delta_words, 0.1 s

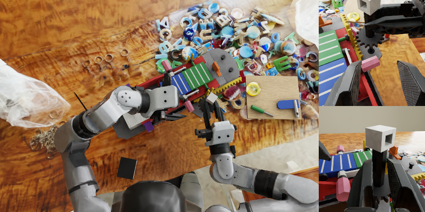R 130 698 170, -14 1 99, 99 -2 14, 15. L 60 693 157, 84 54 3, 4 0 -100, 40. Camera 846, 0 97 23, 100 0 0

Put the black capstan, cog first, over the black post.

R left 3 down 2 near 3 tipleft 1 close 15 L right 0 open 1
